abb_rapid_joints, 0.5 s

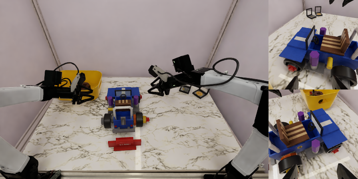R joints 29 98 79 -22 -34 -26, 365 -94 211, 28 79 -54, 94 -33 0, 56. L joints -6 89 52 -4 58 34, 355 225 172, 32 -88 -36, -93 -36 3, 51. Camera -161 -1 647, 76 0 -65, 0 -100 1
T_ROB_R: MoveAbsJ [29.2,97.9,79.2,-22.2,-34.3,-25.8], vmax, fine, tool0;
T_ROB_R: g_MoveTo 55.8;
T_ROB_L: MoveAbsJ [-6.2,88.9,52.1,-4.3,58.3,34.0], vmax, fine, tool0;
T_ROB_L: g_MoveTo 51.3;

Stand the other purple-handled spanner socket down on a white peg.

T_ROB_R: g_MoveTo 56.0;
T_ROB_L: MoveAbsJ [-5.7,87.3,52.6,-6.5,59.3,36.0], vmax, fine, tool0;
T_ROB_L: g_MoveTo 52.2;
